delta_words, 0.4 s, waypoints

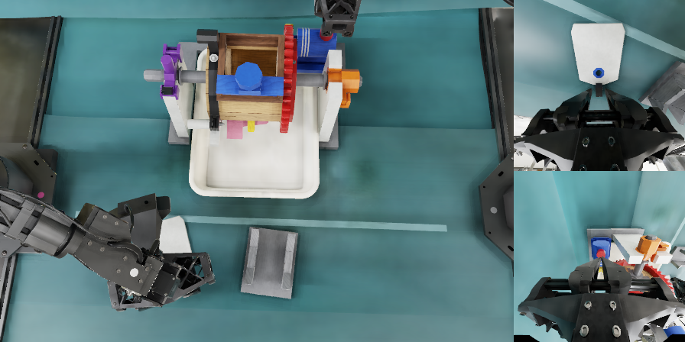R 109 622 451, 0 100 0, -3 0 -100, 0. L -149 768 45, 0 100 0, 96 0 28, 29. Camera 785, -1 95 30, 100 1 0

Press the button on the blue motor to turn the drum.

R right 1 down 1 L left 1 up 28 away 6 tipaway 2 cw 3 tipleft 1 open 1
